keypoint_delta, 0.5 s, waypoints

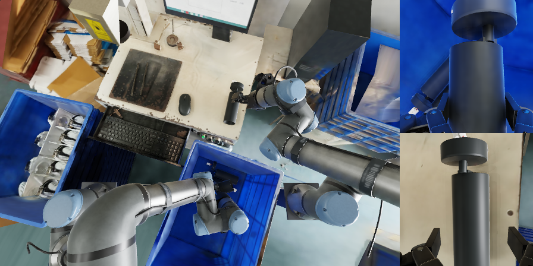R 188 772 335, -31 91 26, 90 37 -22, 77. L 75 982 -63, -21 93 31, -37 -37 85, 61. Camera 868, 0 97 24, 100 0 0

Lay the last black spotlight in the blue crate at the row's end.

R500500500496498501504501499 L531701407547484522466465592
